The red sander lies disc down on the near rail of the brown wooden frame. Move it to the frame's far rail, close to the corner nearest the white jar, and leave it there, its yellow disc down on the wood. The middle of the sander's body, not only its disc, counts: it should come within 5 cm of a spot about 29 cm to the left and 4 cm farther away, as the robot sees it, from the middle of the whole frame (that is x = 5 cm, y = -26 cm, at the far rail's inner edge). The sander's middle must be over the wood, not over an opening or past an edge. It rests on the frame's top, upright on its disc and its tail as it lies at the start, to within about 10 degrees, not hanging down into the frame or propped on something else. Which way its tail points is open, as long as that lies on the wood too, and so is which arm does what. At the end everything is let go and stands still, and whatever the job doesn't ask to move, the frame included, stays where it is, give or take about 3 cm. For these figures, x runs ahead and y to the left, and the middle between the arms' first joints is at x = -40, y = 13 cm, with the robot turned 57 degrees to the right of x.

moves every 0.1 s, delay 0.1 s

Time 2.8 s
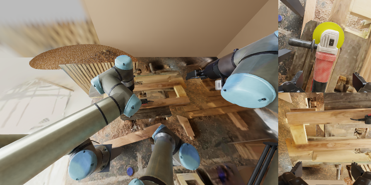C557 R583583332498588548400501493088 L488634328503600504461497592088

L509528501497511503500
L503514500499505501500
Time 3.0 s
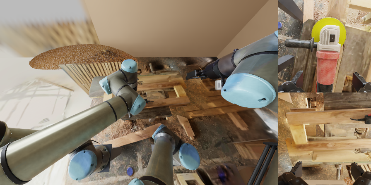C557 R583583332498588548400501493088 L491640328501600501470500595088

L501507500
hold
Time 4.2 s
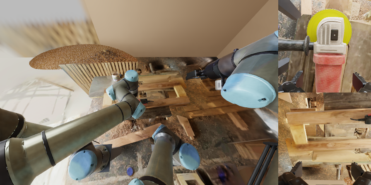C557 R583583332498588548400501493088 L492659329500600500473500596088

L500535499
L500523499
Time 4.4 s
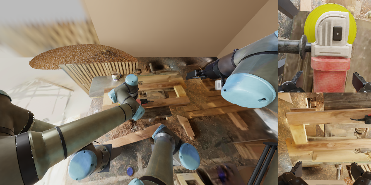C557 R583583332498588548400501493088 L492666329500600500473500596088

L501517500
L501508500500500500460
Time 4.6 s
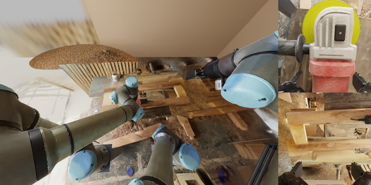C557 R583583332498588548400501493088 L492670329500600500473500596088

L501503500500500500460
L500499499500500500460
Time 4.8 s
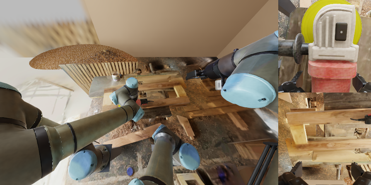C557 R583583332498588548400501493088 L492672329500600500473500596080

L500499499500500500460
L501498499499500500460
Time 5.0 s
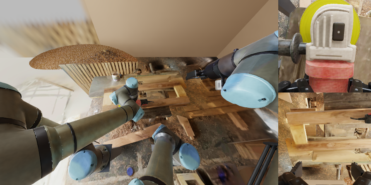C557 R583583332498588548400501493088 L492672329500600500473500596059

L501498500500500500460
L501498500500500500460
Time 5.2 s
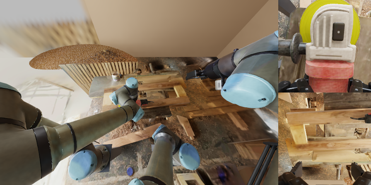C557 R583583332498588548400501493088 L492672329500600500473500596060

L501498501
L501498501
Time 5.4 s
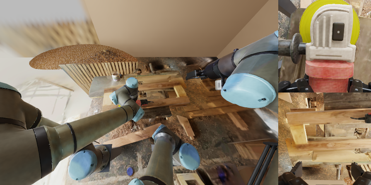C557 R583583332498588548400501493088 L492671329500600500473500596060

L501498501
L501498501
L501498501
L501498501
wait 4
L500496500
L500492500
L500481501
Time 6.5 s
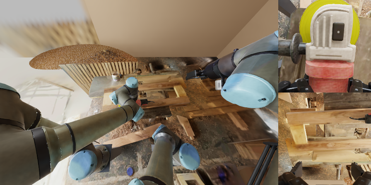C557 R583583332498588548400501493088 L492670329500600500473500596060

L499474501
L493466509
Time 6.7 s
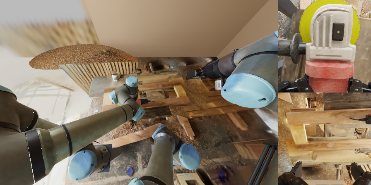C557 R583583332498588548400501493088 L492667329500600500473500596060

L487464516500501500490
L477469531
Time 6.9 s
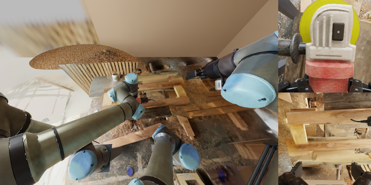C557 R583583332498588548400501493088 L491661330500600500473500596060

L471477538500502500490
L465489545500502500490
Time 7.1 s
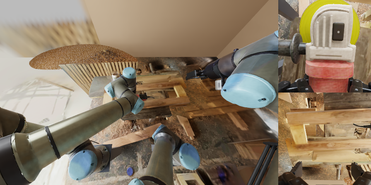C557 R583583332498588548400501493088 L487655336500600500474500597060

L465496545499503500490
L465501546
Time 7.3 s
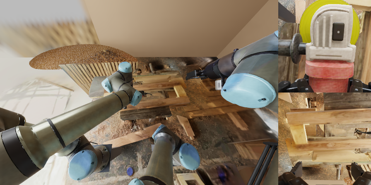C557 R583583332498588548400501493088 L481653344500600500476500597060

L465503546499502500490
L465507546500502501490
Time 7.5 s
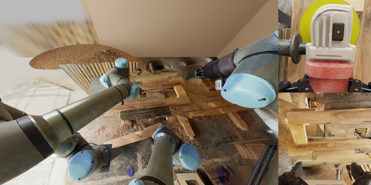C557 R583583332498588548400501493088 L475653352500600500477500597060

L465509545500503501490
L465513545
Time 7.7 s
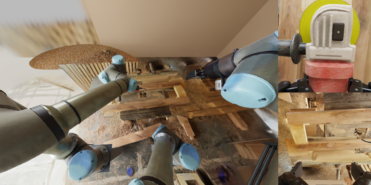C557 R583583332498588548400501493088 L469654360500600500479500598060

L466515545500502500490
L470519539500502500490
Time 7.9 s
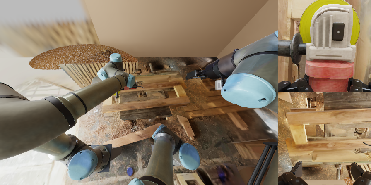C557 R583583332498588548400501493088 L462656368500600500480500598060

L475520533
L484520520499502500490
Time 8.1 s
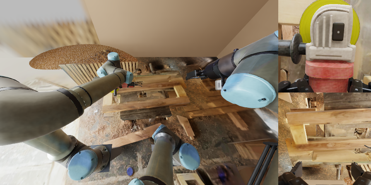C557 R583583332498588548400501493088 L457659375500600500482500598060

L490518512
L496512503
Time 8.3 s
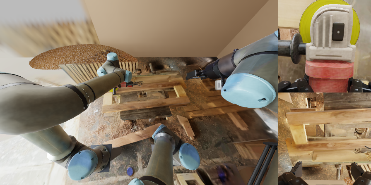C557 R583583332498588548400501493088 L455662379500600500483500598060

L498505502
L499502500
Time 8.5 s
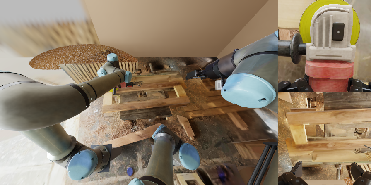C557 R583583332498588548400501493088 L454664380500600500483500599060

L499502499
L499502499
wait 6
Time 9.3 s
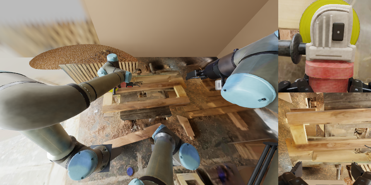C557 R583583332498588548400501493088 L454664380500600499483501599060

hold
L500504500
L500509500
L500514500
L500516500
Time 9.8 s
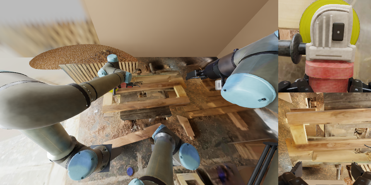C557 R583583332498588548400501493088 L454666380500600499483501599060

L500514500
L500511500
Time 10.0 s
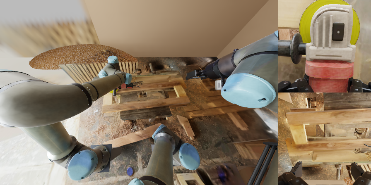C557 R583583332498588548400501493088 L454669380500600499483501599060

L500507500
L500504500
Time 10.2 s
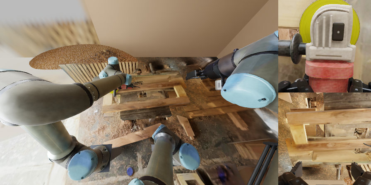C557 R583583332498588548400501493088 L454671380500600499483501599060

hold
hold
